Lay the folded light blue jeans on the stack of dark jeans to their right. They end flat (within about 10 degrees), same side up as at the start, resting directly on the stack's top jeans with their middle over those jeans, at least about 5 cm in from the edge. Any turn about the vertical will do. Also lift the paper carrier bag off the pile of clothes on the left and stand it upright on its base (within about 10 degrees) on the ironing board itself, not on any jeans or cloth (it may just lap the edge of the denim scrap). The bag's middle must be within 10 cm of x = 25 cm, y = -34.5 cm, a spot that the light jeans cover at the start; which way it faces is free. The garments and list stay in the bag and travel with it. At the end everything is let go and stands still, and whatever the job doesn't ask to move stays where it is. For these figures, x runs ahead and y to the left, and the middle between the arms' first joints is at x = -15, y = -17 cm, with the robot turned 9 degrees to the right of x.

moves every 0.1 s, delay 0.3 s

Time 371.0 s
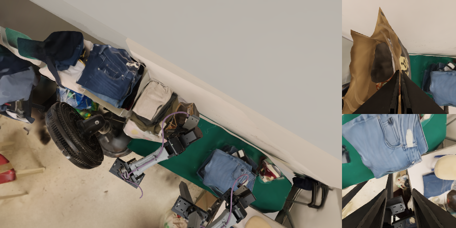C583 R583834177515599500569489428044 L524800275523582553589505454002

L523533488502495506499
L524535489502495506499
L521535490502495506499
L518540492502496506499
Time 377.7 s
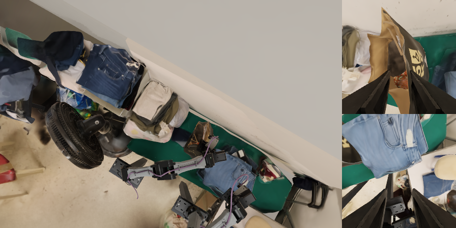C583 R583834177515599500569489428044 L551863254498583556582533454035

L501434474496492469500
L505443476495491468500
L517455482495491468500
L520462483495491469500
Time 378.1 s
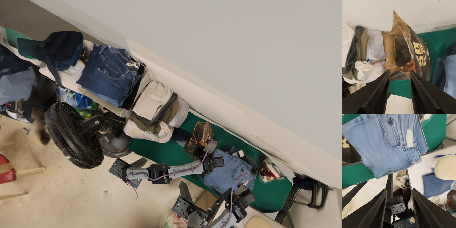C583 R583834177515599500569489428044 L543852247496582557580536452035

L521465484495491469500
L521465484494492469500
L523463484494492468500
L526463486494492468500
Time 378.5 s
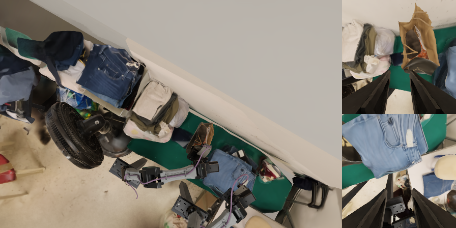C583 R583834177515599500569489428044 L536846243497582557581536453035

L528465487494492468500
L529468488494492469500
L529470488494492469500
L529469488494491469500
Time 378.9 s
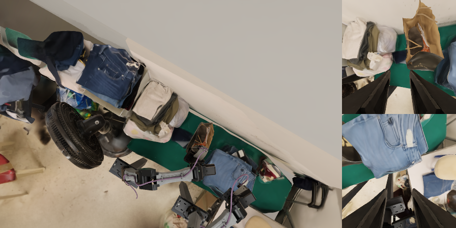C583 R583834177515599500569489428044 L531843240497582558581536453035

L529469487494492469500
L531470489493492469500
L532472490493492469500
L534473491493492469500
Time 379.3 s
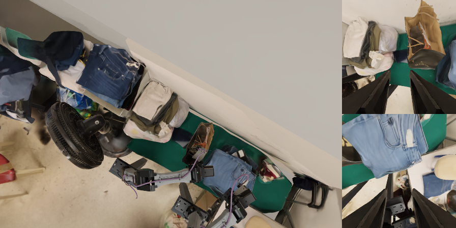C583 R583834177515599500569489428044 L529842239497581558581536453035

L535474492493492469500
L536474492493492469500
L536474492493492469500
L535476492493492471500
